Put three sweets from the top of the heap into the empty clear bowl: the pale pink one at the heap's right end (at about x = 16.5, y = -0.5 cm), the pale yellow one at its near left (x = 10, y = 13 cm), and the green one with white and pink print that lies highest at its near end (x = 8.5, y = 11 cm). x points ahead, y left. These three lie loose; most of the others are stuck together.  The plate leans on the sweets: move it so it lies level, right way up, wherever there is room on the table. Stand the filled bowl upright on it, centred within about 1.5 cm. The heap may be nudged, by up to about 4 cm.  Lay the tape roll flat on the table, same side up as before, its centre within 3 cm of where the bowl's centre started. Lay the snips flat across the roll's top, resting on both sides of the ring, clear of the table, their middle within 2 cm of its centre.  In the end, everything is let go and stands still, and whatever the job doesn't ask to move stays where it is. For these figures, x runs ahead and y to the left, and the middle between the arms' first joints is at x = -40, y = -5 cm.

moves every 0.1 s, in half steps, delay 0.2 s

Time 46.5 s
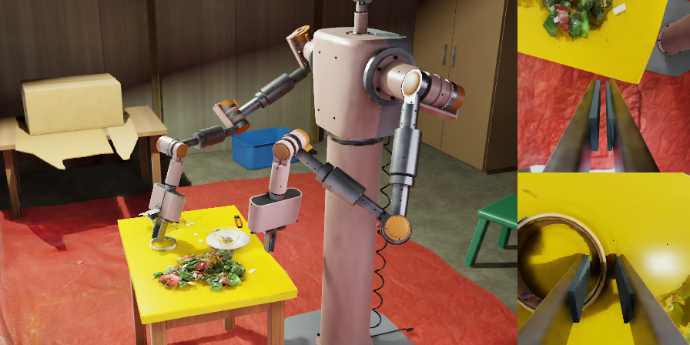C520 R417728694473594479436499577023e481654780 L507695612489598517584500555004e583662575

R500466500
R500434500
R520422510498490499516
R537420522498482499516
R563452538500464500500
R585488548500446500500e524548579
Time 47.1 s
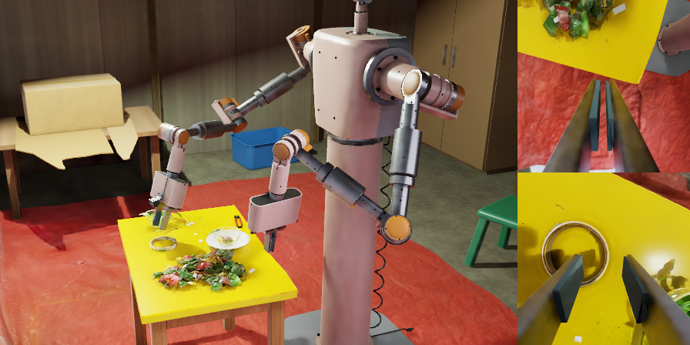C520 R421715695475594477432500574037e480654784 L507695612489598517584500555004e583662575

R598504558498442499500e535554585
R606506560498442499500
R605506562500442500500
R607508563500442500500
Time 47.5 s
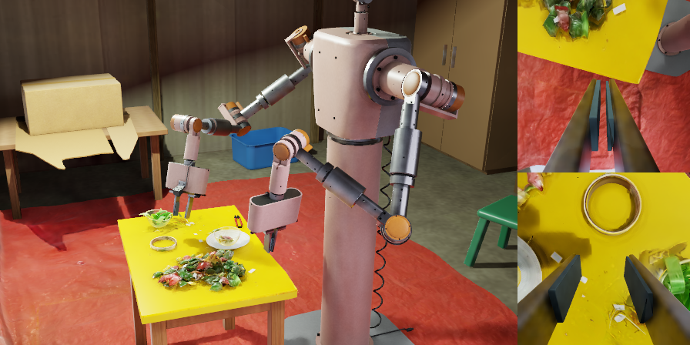C520 R439712705486594469409500541039e483662800 L507695612489598517584500555004e583662575

R601508561501440498500
R596508559501440498500
R594514558500462500500
R596522557501482498500
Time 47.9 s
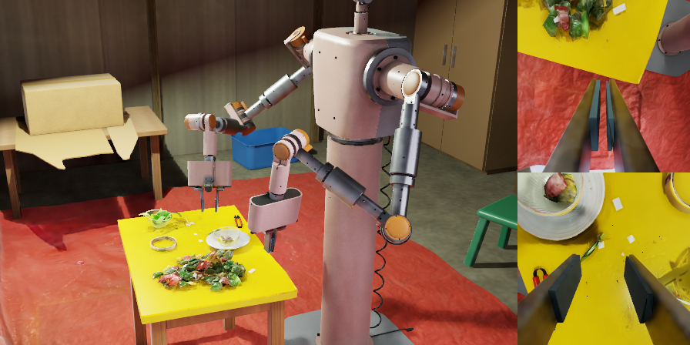C520 R461713717501594466400500496039e487666817 L507695612489598517584500555004e583662575

R585526548501492498500e555528554
R569526543e555526546
R540516523
R512504507
